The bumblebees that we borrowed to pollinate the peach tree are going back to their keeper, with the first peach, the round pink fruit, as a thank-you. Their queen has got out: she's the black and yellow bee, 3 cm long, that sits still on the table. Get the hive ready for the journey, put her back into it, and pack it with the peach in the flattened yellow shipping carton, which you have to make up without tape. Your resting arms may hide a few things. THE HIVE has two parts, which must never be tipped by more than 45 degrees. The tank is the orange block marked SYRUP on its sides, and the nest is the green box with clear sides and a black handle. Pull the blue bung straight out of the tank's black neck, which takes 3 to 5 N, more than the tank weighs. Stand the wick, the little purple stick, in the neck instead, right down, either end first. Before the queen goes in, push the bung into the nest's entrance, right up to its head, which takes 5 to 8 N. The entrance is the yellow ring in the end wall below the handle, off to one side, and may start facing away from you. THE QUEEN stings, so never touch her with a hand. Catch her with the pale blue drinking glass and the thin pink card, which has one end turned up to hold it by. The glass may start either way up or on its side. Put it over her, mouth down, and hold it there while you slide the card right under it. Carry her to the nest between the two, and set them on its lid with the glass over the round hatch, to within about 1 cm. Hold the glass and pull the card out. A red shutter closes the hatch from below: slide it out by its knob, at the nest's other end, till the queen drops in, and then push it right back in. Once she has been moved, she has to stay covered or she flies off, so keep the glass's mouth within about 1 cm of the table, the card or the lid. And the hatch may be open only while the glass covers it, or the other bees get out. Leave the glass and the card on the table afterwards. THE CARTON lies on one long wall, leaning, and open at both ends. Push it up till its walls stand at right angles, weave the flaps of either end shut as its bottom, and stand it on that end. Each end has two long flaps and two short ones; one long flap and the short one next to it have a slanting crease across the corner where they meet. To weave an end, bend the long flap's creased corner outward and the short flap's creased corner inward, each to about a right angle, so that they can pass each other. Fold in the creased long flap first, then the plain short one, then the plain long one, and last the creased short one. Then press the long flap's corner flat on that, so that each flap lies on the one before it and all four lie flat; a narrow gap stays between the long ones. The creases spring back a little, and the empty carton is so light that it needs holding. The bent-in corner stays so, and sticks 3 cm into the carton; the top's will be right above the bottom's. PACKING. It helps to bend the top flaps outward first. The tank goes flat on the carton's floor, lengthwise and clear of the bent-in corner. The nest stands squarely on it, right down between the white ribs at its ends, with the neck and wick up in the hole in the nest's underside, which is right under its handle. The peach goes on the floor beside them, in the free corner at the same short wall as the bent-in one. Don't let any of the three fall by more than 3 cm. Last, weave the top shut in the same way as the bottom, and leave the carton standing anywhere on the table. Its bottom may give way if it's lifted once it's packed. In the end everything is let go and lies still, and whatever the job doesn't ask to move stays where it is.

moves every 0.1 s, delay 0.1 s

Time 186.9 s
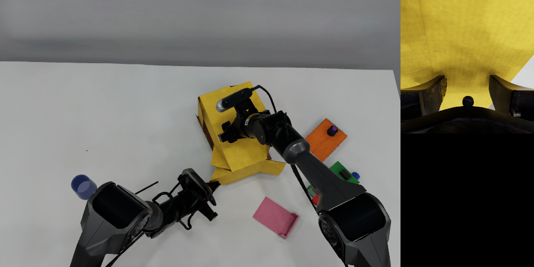C565 R528727366475586545413500450053 L519749330570546555438501579000

R494508493498498499500 L496504523
R494508493498498499500 L498505516
R494508493498498499500 L502505514
R493508493498498499500 L504506512
